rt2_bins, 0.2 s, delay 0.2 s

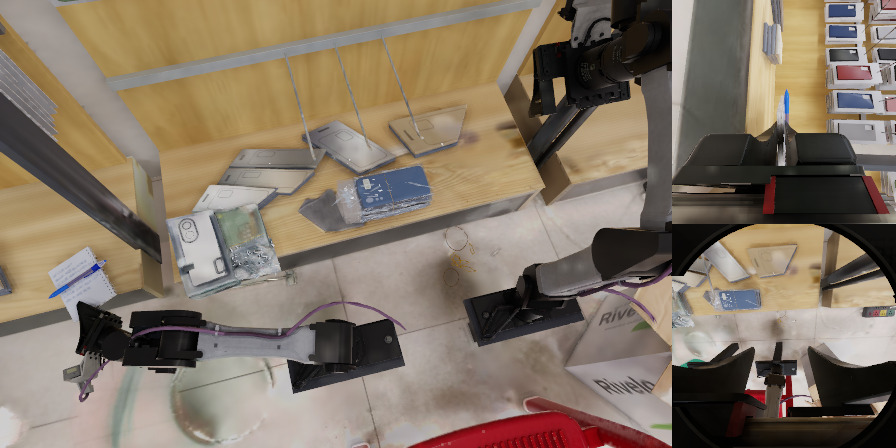R 275 -238 458, 47 0 -88, -3 -100 -1, 87. L 240 750 58, 56 83 -4, 1 4 100, 9. Camera -81 225 1076, 35 -8 -93, -23 -97 0

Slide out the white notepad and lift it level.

0 128 130 127 139 127 127 0 124 122 149 127 128 127 255
